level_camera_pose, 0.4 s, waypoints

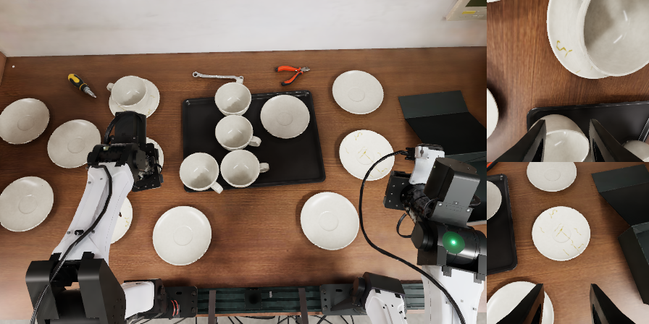R 325 679 216, 14 75 65, 99 -4 -16, 35. L -239 794 276, -4 97 25, -19 -26 95, 36. Camera 920, -1 94 35, 100 1 0
R581670304514575565599496484035 L440698319496597525481474595036

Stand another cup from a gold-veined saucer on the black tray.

R581670304514575565599496484036 L427701323492596526458473587037
